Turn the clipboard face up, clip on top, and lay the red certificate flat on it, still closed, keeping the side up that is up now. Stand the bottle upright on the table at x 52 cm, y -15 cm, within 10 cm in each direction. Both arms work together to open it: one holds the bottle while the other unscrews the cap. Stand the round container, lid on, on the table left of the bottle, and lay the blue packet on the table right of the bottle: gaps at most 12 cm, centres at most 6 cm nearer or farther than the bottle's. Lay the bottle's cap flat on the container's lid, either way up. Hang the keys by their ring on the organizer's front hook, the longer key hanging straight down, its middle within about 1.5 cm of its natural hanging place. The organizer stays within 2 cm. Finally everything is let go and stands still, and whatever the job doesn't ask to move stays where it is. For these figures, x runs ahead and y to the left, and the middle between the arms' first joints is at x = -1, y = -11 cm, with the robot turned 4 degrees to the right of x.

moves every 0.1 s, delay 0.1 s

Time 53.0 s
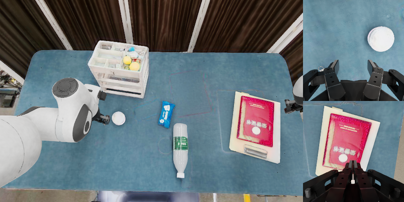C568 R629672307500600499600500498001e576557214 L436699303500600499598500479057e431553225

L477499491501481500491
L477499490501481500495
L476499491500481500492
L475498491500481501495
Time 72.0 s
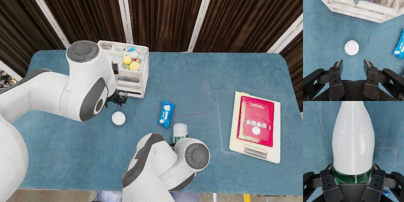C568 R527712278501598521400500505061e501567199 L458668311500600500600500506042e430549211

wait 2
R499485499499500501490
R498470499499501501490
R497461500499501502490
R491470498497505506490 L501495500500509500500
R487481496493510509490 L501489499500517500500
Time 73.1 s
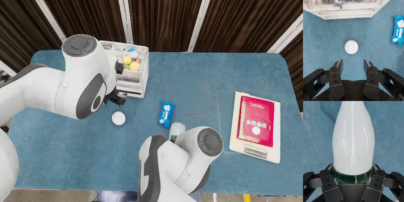C568 R517696275482598507406481528061e517555189 L459662311500600500596500471042e429548207

R480487497491512512490 L500486500499519500500
R480487497491512512490 L500485500499519500500
R481487499492512513490 L500486500500519500500
R481488500492512513490 L502487500500519500500
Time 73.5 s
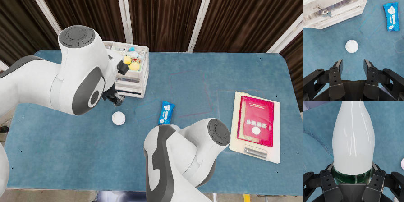C568 R509692273465594499417470547061e522553189 L459656311499600500584500445042e428548205

R483490506492512513490 L500487499500519500505
R484491509491512513490 L499486500500519500505
R486493515491512513490 L500486500500520500500
R488495518491512513490 L500486499500520500500
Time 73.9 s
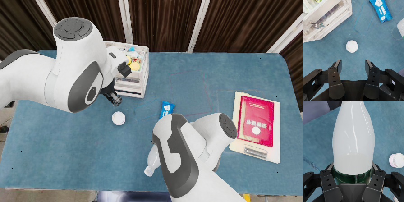C568 R502688275448585495433463565061e536552197 L460650311500600500564500423047e427547203

R488496521492512513490 L500486500500519500500
R487495524493512514490e603512547 L500486500500519500500
R490499523491512513490 L501487500500519501500
R488497523491511511490 L502488500500519501500
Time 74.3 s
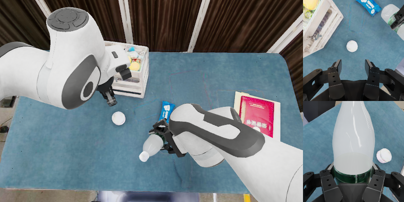C568 R498688282433574495452461578061e564553212 L460645311500600500543500410047e426547201

R485492526492512511490 L504491500500519500500
R487495523491512513490e522517522 L506493500499519500500
R490498522492513514490e519518521 L509496500499519500500
R488496524492512513490 L512498500500520500500
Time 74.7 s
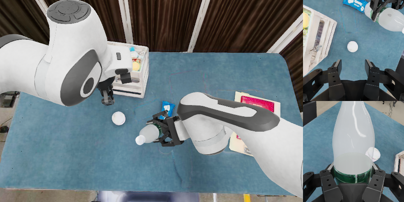C568 R493686291420559500475467591061e576562223 L463641311499600500512500401047e426547201

R486495524492512513490 L513500501500520500500
R488496524491512513490 L513501501500519500500
R489497524492513514490 L514501502500519500500
R489497523492513513490e511519517 L515501501500519500500
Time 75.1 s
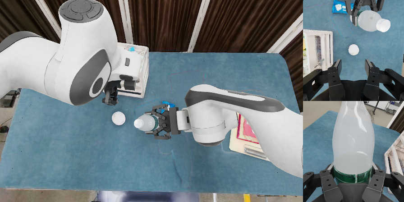C568 R488685300411544508497477597061e583569230 L468641311499600500482500402047e427547202

R488496523492512513490e506517516 L514502501500519500500
R487495523492512512490 L514503501500519500500
R489497521493511512490 L519508501500516499500
R493502517494510510490 L521510501500512499500
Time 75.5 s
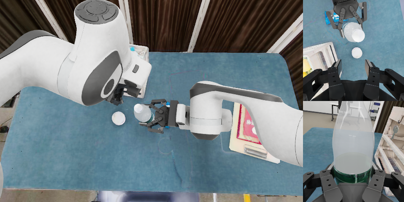C568 R484684308407530519517491598061e587577236 L475642311499600500456500410047e429548204

R496503512496507508490 L519511501500510500500
R497504508497505505490 L515508502500507500500
R498506504498503503490 L512506501500505500500
R499508502499502502490 L510505501500505500500
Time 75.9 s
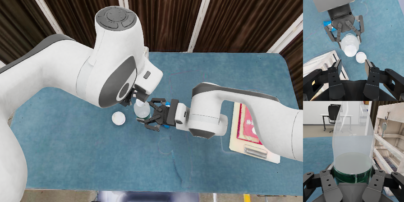C568 R483686311406524525525497597061e591584240 L481645310499600500447499415047e431548207

R499507503 L508505501500504500500
R499505504499502502490 L507504502500503500500
R499504503499502502490 L507504501500503500500
R499504502499502502490 L508504501501503500500
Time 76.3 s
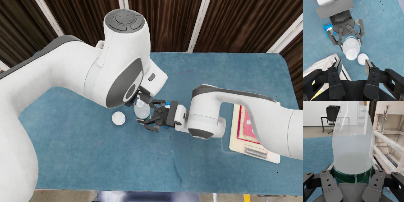C568 R482690311406523527527499596061e592588242 L484647310499600499442499419047e433548208

R500505502500501502490 L507504501501503500500
R500503502 L503503501
R499500502e498500502 L501502501
R499497501e497497500
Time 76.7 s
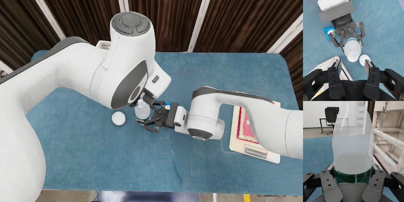C568 R483692311406522527528500596061e593590243 L486648310499600500440499420047e433548209

R499496502
R500497501
R500498501
R500498501
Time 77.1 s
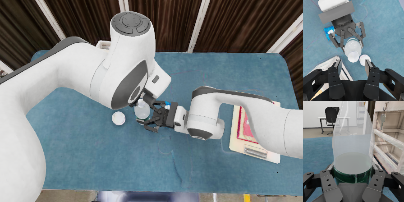C568 R482692312406522527528500596061e592589243 L486648310499600500440499420047e433548209

hold
hold
R500501500
R500504500
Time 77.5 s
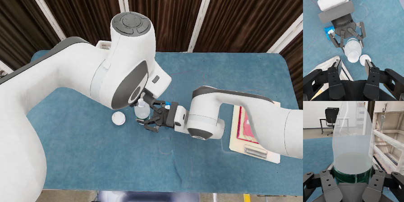C568 R482691312406521527528500596061e592589243 L486648311499600500440500420047e433549209

R500506500
R500507500
R500506500
R500508500
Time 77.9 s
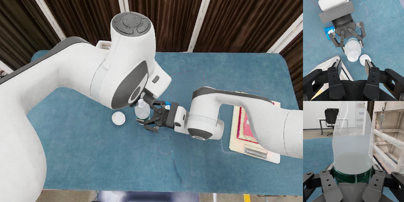C568 R482692312406520528528500596061e593590243 L486648311499600500440500420047e433549209

R500510500
R500512499
R500500500500500500490
hold
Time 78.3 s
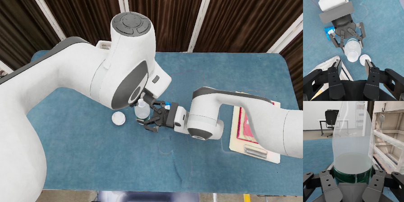C568 R482692312406519528528500596061e593591243 L486648311499600500440500420047e434549210

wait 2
L500513501
L501524501
L501522501
L501516501
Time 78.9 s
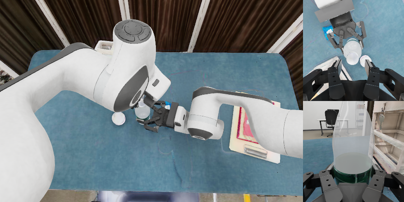C568 R482692312406519528528500596061e593591243 L486656311498600500440499420047e435549211

L501510500
L500515499
L501514500
L501509501
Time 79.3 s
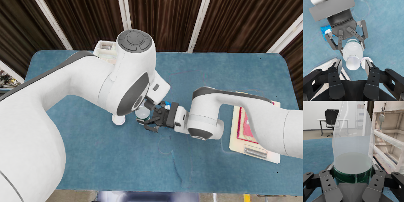C568 R482692312406519528528500596061e593591243 L486660311499600500440499420047e436550213

L500505500
L500504500499500499460
L500501500499500499460
L500499500500500499460
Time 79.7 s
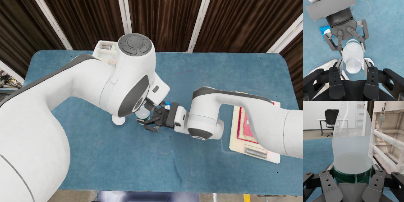C568 R482692312406519528528500596061e593591243 L486662311499600500440499420032e437550214

L501499500500500500468
L500499500500500500471
L500499500500500500471
L501499500500500500471
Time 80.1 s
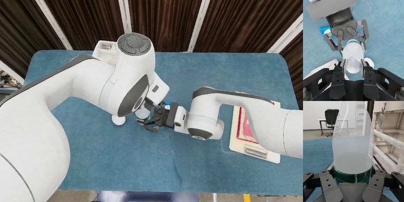C568 R482692312406519528528500596061e593591243 L486662311499600500440499420029e437550214

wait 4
L500499500500477500490
L500499500500455500490
L499499500500467500490
R502500502 L498500500500467500490
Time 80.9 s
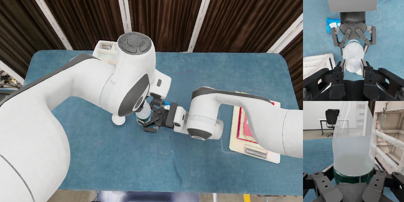C568 R482692312406519527528500596062e593591244 L487662311499600500472499404030e437550214

L498500500501454500490
L496500501501468501490
L496501499500466501472
L496500499500454500472
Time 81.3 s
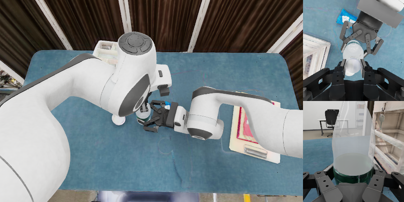C568 R482692312406519528528500596061e593591243 L487662311500600500524500403028e437550214

L497500499500468501472
L498500499500467501490
L498499499500454500490
L499499500500469500490
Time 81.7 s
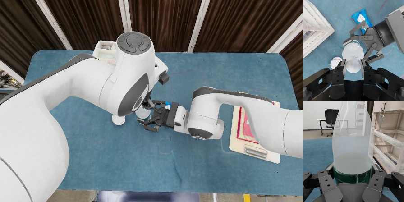C568 R482692312406519528528500596061e593591243 L487661311500600500580500440028e437550214

L499500500500468501490
L498501500500454500490
L499502500500468501490
L499501500500467501490
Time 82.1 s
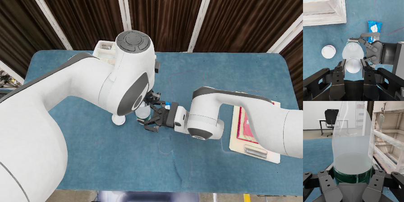C568 R482692312406519528528500596061e593591243 L487661311500600500598500480028e437550214

L499502499500454500490
L499503499500468500490
L499503499500467500490
L499502499500455500490
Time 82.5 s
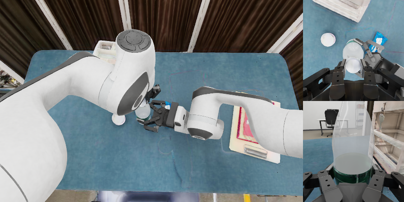C568 R482692312406519528528500596061e593591243 L487660311500600500592500539028e436550214

L499502499500469501490
L500502499500467501490
L500502500500454500490
L500502500501468500490
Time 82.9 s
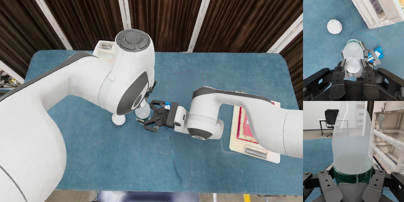C568 R482692312406519528528500596061e593591243 L486660311500600500554501584028e436550213

L500500500501491500490
L500497500
L500498500
hold
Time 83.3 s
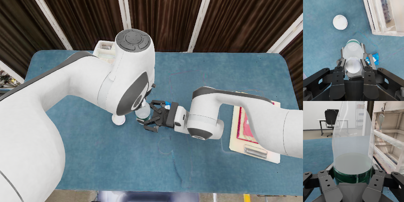C568 R482692312406519528528500596061e593591243 L487659311500600500547500588028e436550213

hold
hold
hold
hold
hold
